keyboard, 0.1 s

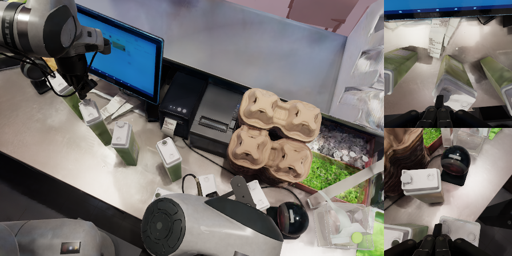R 88 672 91, 36 92 14, 30 3 -95, 1. L -327 672 447, -11 98 -16, 86 1 -52, 0. Camera 906, 0 89 45, 100 0 0

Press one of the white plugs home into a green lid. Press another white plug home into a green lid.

R> f3 x1 L> f4
